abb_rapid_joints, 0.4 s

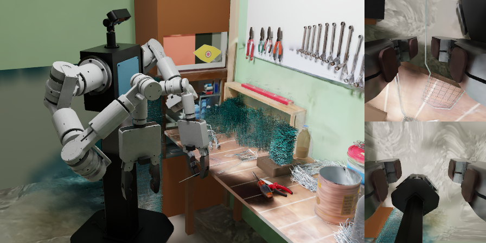R joints 156 -52 50 100 -104 126 89, 343 -434 91, -3 0 -100, -67 -74 2, 101. L joints -132 -114 165 -79 -26 107 32, 461 -36 -11, 19 -3 -98, -87 46 -18, 37. Camera 943 -1617 869, -32 88 -34, 94 34 0
T_ROB_R: MoveAbsJ [156.4,-51.9,49.5,99.6,-104.3,126.3,89.1], vmax, fine, tool0;
T_ROB_R: g_MoveTo 101.0;
T_ROB_L: MoveAbsJ [-132.2,-114.5,165.0,-79.0,-26.3,107.0,31.5], vmax, fine, tool0;
T_ROB_L: g_MoveTo 37.0;

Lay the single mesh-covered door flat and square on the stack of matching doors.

T_ROB_R: MoveAbsJ [156.3,-51.6,49.7,99.7,-104.2,126.3,88.9], vmax, fine, tool0;
T_ROB_L: MoveAbsJ [-131.7,-115.0,164.5,-78.8,-25.7,107.3,31.9], vmax, fine, tool0;
T_ROB_L: g_MoveTo 36.1;
